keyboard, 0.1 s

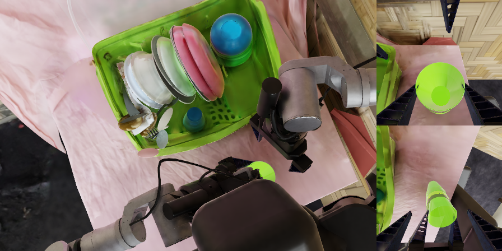R 209 1027 168, 8 98 -17, 66 -18 -73, 100. L 173 1083 117, 79 51 33, 38 1 -92, 75. Camera 1278, 0 97 22, 100 0 0

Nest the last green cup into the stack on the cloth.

L> f4 x15
